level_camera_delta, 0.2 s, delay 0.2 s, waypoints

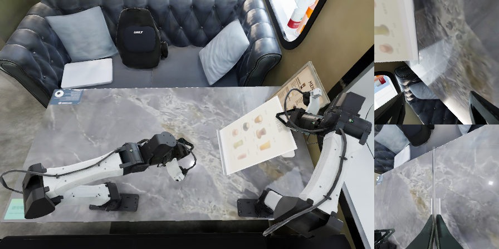R 319 588 369, -47 60 64, 80 59 4, 3. L -15 724 297, 62 68 40, -69 71 -14, 70. Camera 900, -1 87 50, 100 1 0

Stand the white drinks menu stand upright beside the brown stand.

R560484482502511477497 L500487502502499499501
